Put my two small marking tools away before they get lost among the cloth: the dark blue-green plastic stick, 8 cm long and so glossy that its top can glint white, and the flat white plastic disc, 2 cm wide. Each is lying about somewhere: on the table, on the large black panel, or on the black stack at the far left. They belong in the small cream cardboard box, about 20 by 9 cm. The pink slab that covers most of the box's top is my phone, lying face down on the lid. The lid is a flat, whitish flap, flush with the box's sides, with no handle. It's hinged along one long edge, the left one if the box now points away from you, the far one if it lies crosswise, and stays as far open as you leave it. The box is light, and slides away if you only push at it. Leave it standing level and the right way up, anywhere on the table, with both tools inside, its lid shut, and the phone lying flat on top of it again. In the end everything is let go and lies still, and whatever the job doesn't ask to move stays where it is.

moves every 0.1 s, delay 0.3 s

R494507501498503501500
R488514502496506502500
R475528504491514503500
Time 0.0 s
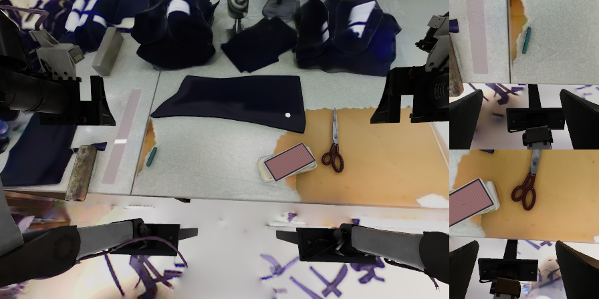C568 R591599310500589546600500500087 L415598312500588547600502496087

R467538506487523504500
R461549508483534504500
R459555510481542503500
R457556511482547501500
R457555511484550498500
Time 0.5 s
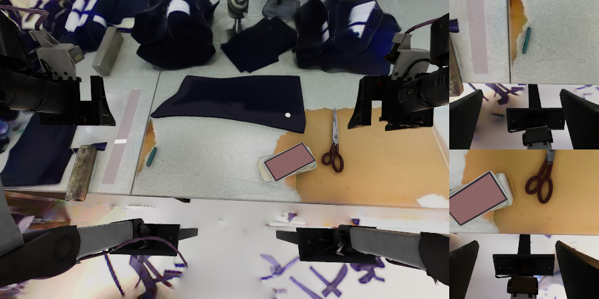C568 R579612311500595531599505487087 L415598312500588547600502496087

R457553511486551495500
R457553512487551492500
R458551511488548490500
R460549512490546489500
R468542511495536490500
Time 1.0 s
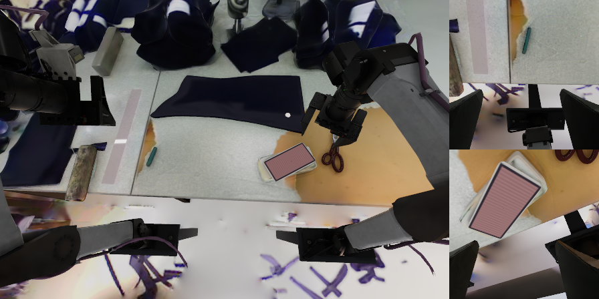C568 R560636314510600499579491439087 L415598312500588547600502496087

R473536512500526492500
R485528507503516496500
R495525499502510498500
R503519491500506498500
R505511489500503499500
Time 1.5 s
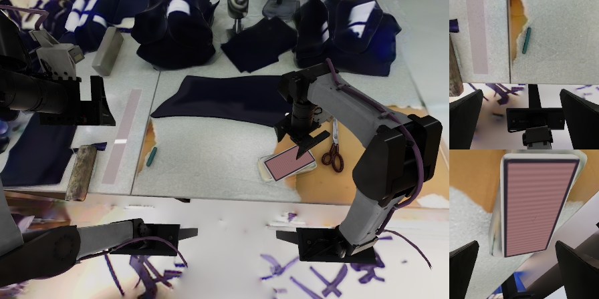C568 R547655316517597481548475416087 L415598312500588547600502496087

R504503492502502500500
R504498494504502500500
R502492498505501501500
R501490502505501501500
R500490504505501501500
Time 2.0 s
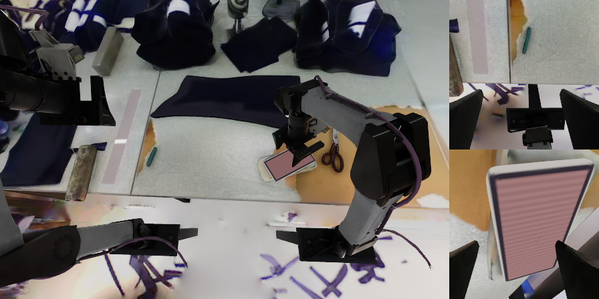C568 R549664310519595476544470416087 L415598312500588547600502496087

R499491504505501501500
R499491504505501501500
R500491504505501501500
R500492504504501500500
R500496502
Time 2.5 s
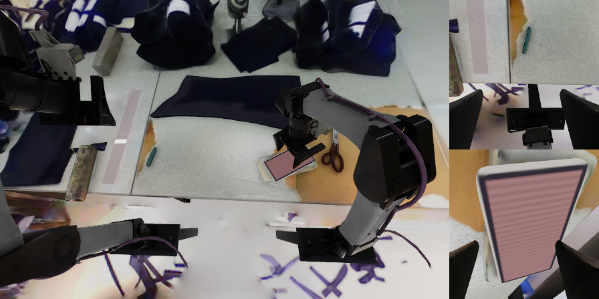C568 R549663310518596478544472415087 L415598312500588547600502496087

hold
hold
hold
hold
hold
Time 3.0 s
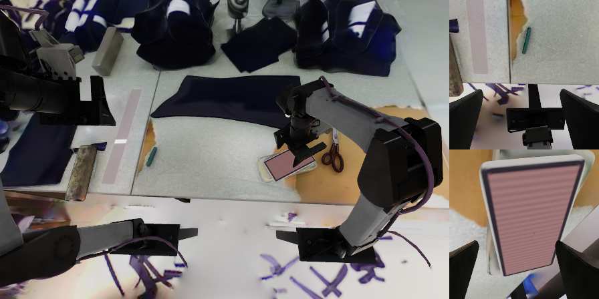C568 R549661310517596480544474414087 L415598312500588547600502496087

R502502499502500500500
R503503496503499501500
R505503492503499502500
R506501491503499502500
R505501491503499501500
R505500491502499501500
R505501492502499501500
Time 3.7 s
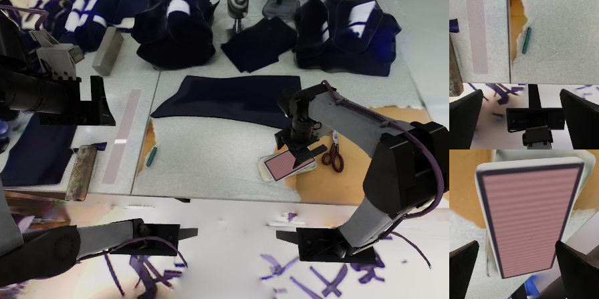C568 R549662309516598485544479413087 L415598312500588547600502496087

R504501493502499501500
R504502493502499502500
R505502493502499502500
R505502493502499502500
R505502494503499502500
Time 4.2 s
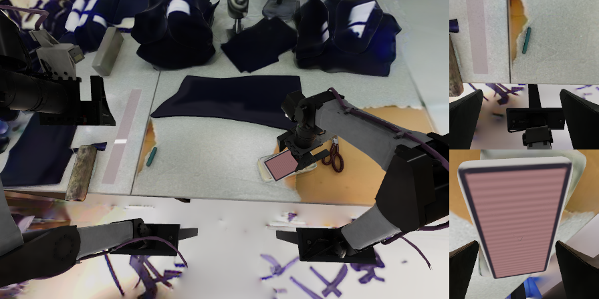C568 R550662307514599491544485412087 L415598312500588547600502496087

R504503493503498503500
R505503492503498503500
R504503492503498503500
R504504493502498503500
R503504494501498503500
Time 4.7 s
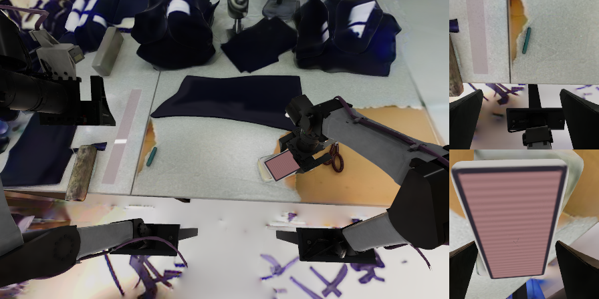C568 R551662305511599499544494410087 L415598312500588547600502496087

R503504494501498503500
R502503494499498502500
R501503494498498502500
R501503495497498501500
R501503494497498501500
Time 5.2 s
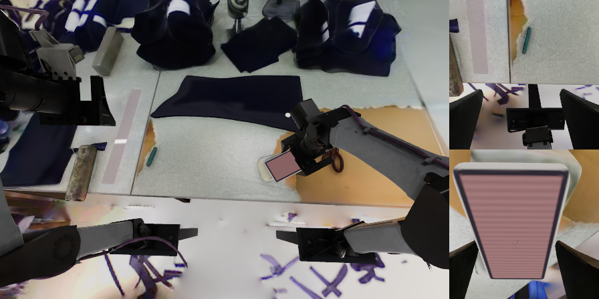C568 R552663305508600505544501410087 L415598312500588547600502496087

R501503495498498501500
R500502496
R500501497
hold
hold
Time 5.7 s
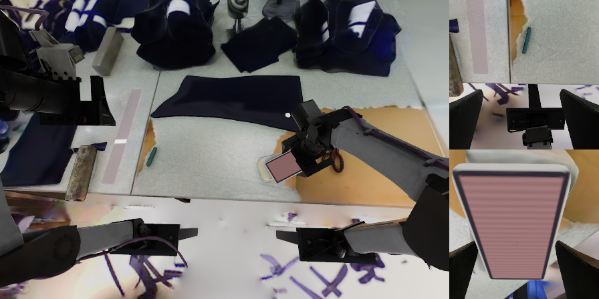C568 R552663304507600504545500411087 L415598312500588547600502496087

hold
hold
R500500500500500500482 L509504500500503500500
R500500500500500500482 L518507500499507501500
R500500500500500500486 L537515500498514501500
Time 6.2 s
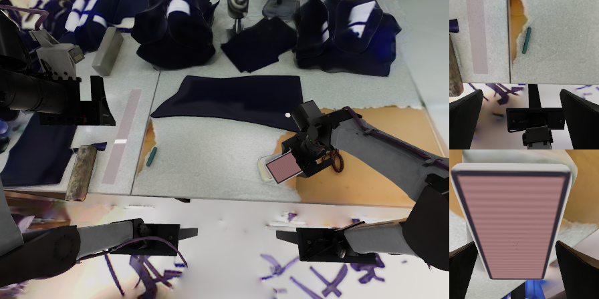C568 R552663304507600503546500411087 L415598312500588547600502496087

R500499500500500500486 L550518500499519502500
R500491502503500501486 L564523498499524501500
R501483504506500503490 L571525497500525499500
R516479505506501503490 L574526496500525497500
R530478504504502502490 L575527495500524496500
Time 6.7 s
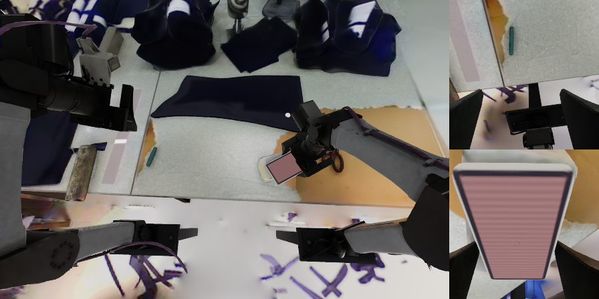C568 R552663303507600503546500411084 L433607314510591541596502471087

R551484501 L576528496500523494500
R562488499501500500490 L578532497498522493500
R570491498500499499490 L579536496496521492500
R572494497500497499490 L580536495496520491500
R572497497500496500490 L580535493496518490500
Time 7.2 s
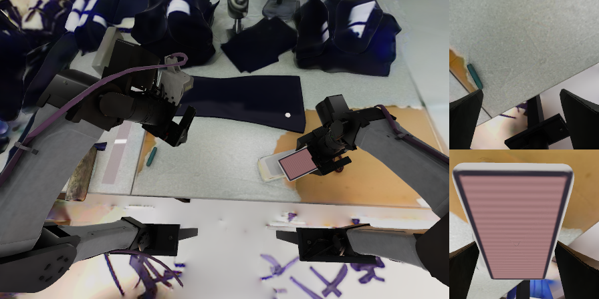C568 R568657304505600507539505408084 L465618314528589536578501437087

R572498498500495500490 L579534493495517489500
R572501500499493500490 L579534492495515488500
R573503505499492499490 L579535492495514488500
R575506507500490499490 L579533491494513487500
R577508508501488498490 L579532491494513486500
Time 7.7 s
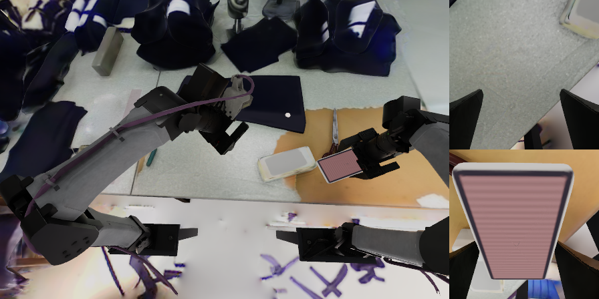C568 R600657300505600504533502405084 L500633315548584527558493419087

R573513508501487498490 L580526494495511486500
R569518507501486498490 L582518496496510485500
R554522507501488498490 L575513496497508487500
R542525507501492499490 L566512496497507489500
R524522508501494499490 L546514496495505491500
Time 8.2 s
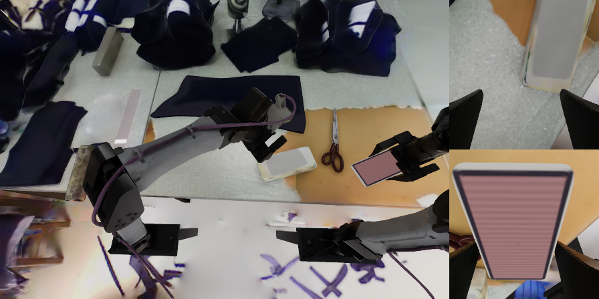C568 R630663299506600502539499408084 L532650314563577515542483411087

R515520510502496499490 L532515496494503492500
R509515510502498499490 L520512493496502494500
R505515506 L515508491499501496500
R501513503 L511504489501501498500
R500511502 L507507486502501501500
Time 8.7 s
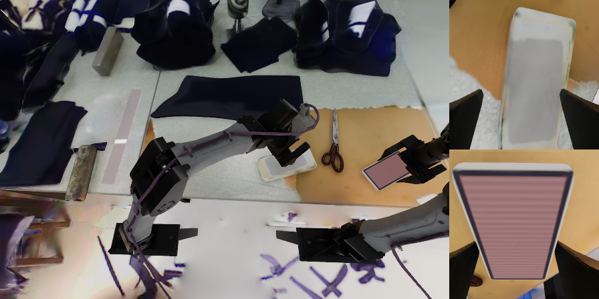C568 R640671300508600503545499411084 L548660313569572509535477409087

R500509502 L504507488503500502500
R501508503 L503504492505499501500
R501508503 L502502496504499501500
R501508503 L501498499
R501506503 L501494502
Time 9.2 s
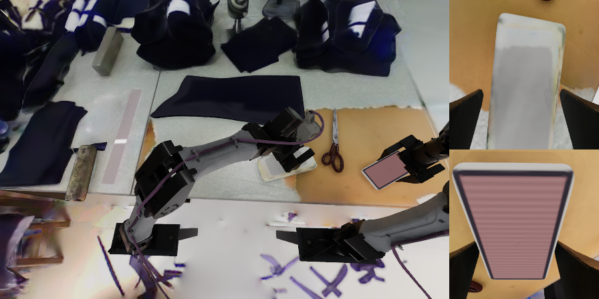C568 R640672300508600504545499411084 L552662308570571509533479408087

R501502503 L501494502
R502499503 L501494501
R502499502 L501494501
R502499502 L501494501
R502499502 L501494500
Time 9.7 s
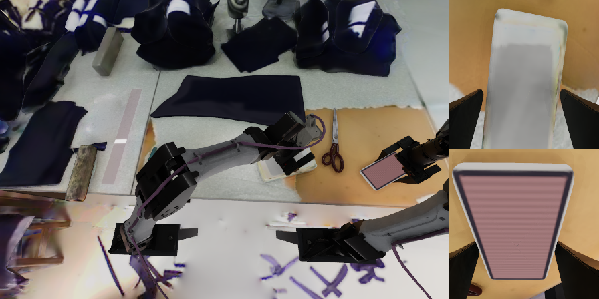C568 R640675300506600503545500411084 L551663308569572511534481408087

R502498502 L501494500
R502498502 L501494500
R502498502 L501495500
R502498502 L501495500
R502498502 L501495500
R501499501 L501495500
L501495500
L500497500
hold
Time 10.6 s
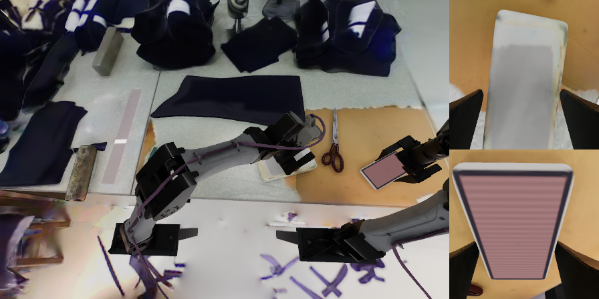C568 R640674301507600503545500411084 L552663308569572511534482408087

hold
hold
hold
R500500499500500500514 L500494501
L499487503
R501495501501500499500 L496479503
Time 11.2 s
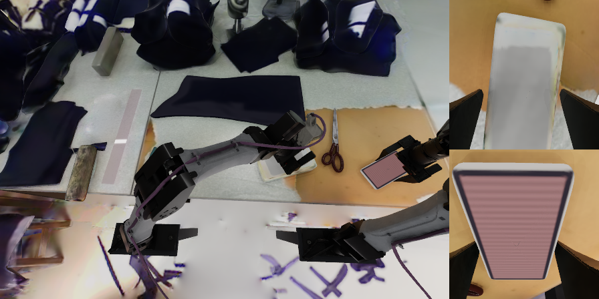C568 R640674301507600503545500411084 L552662308569571512534482408087

R502490502502500498500 L495469504
R504479504505499495500 L489459499502500496500
R505468506507499493500 L483455494502501496500
R500458504506494495500 L481465493
R493453501505490498500 L482482494
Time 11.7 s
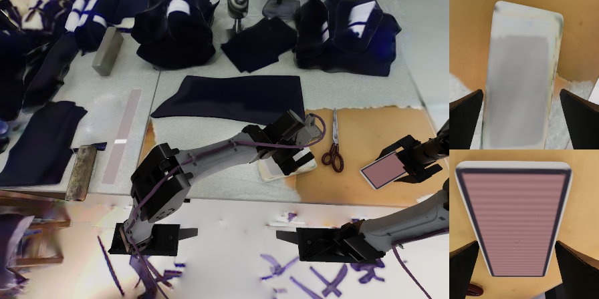C568 R640674301507600504545500411086 L549657307568573511535481408087

R489454500504485500500 L487501497
R486454501503482501500 L490511499497500503500
R489461502504484500500 L493511501498500503500
R492469504504487498500 L495508501
R493479504504491498500 L495507502
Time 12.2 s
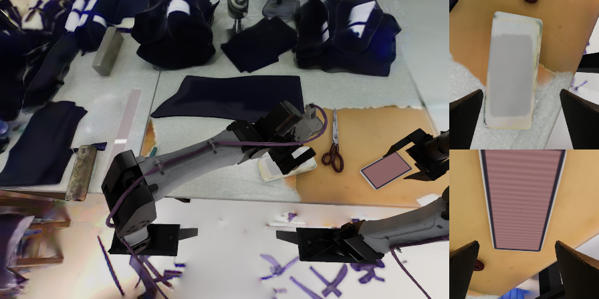C568 R638659300505600507553503415086 L545645304571569513534483407087

R494486503503493498500 L495507502
R495489502502495498500 L496506502
R496489502502496498500 L497505501
R496489502502497498500 L499504500
R496489502502497498500 L500503499
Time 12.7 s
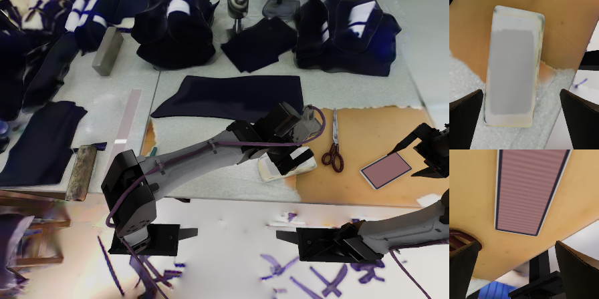C568 R637654300504599509560505420086 L544646304570570513534482408087

R497490503502498498500 L500503499
R498494502 L500503499
R499498501 L500503500
L500503500
L500502500
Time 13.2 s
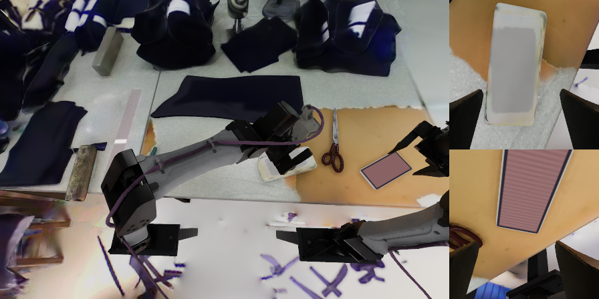C568 R636651301506599511562505422086 L543646304570571512534482408087

L500502500
L500502500
L500502500
L500502500
L500502500
L500502500
L500502500
hold
L500502500
L500502500
L500502500
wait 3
L504507506499502500500
L507512512498504500500
L512517520497507499500
L517514525497509497500
L519507521498509495500
L517502515499508494500
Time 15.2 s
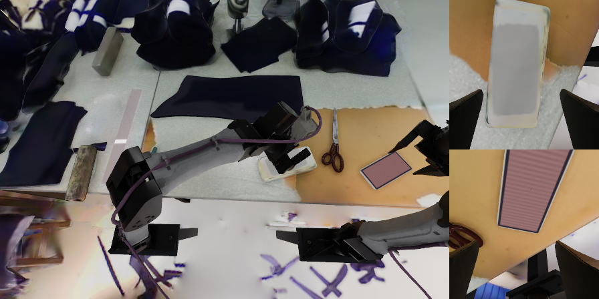C568 R636651301506599511562505422086 L543652307568573508533480408087

L514504505498506494500
L512507500497504495500
L512506497500503496500
L509506493503502498500
L507505491504501499500
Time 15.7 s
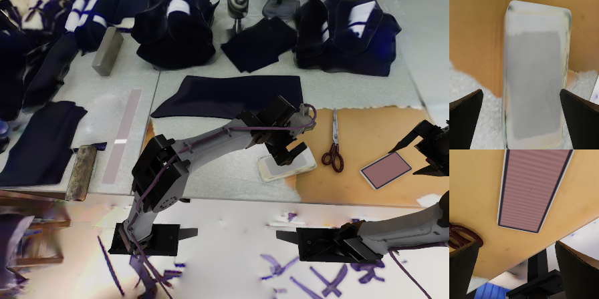C568 R636651301506599511562505422086 L547660312570572499526474407087

L504504490505500501500
L506498491507500500500
L507493492508500500500
L506489496507500499500
L504489497506500500500
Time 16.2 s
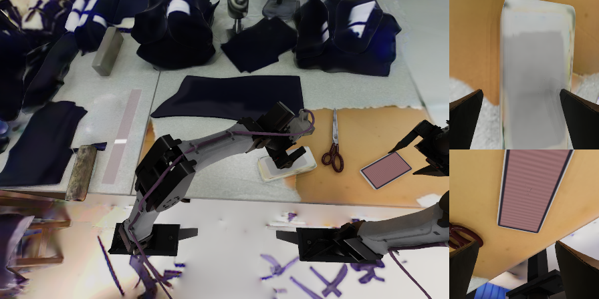C568 R636651301506599511562505422086 L548665310570572500525475406087

L503489498505500500500
L503489498505500499500
L503489497505500499500
L503489497505500499500
L503490498504500500500
L502491500
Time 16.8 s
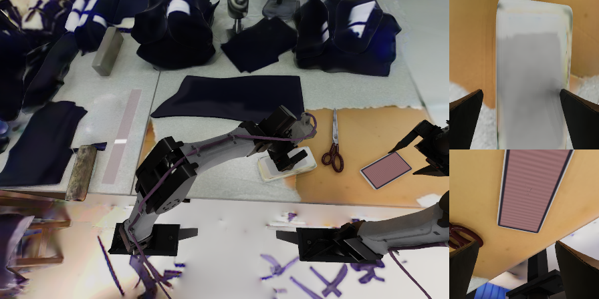C568 R636651301506599511562505422086 L548665310570571502525478406087

L501491501
L501492502
L501492501
L501493501
L501495501
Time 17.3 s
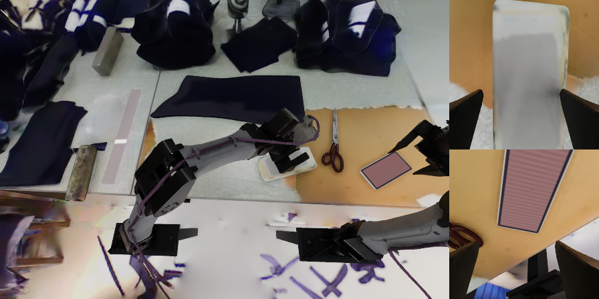C568 R636651301506599511562505422086 L549664309569572504525482405087

L501496501
L501498501
L501498501
L502498501
L502498500
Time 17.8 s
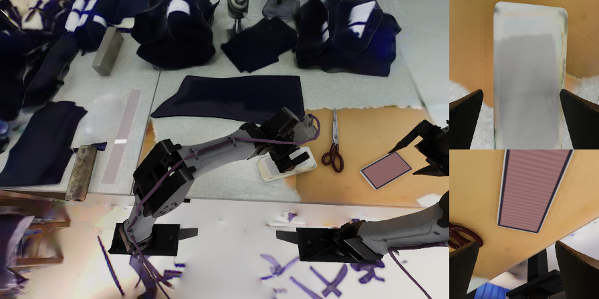C568 R636651301506599511562505422086 L549663309570572505525482405087

L502498500
L502498500
L501498501
L502498500
L502498500
L502498500
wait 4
L501502498
L501504496
L502505495499501500500
L503506493
L503506492
L504507492500501500500
L503507492
L501508492500501501500
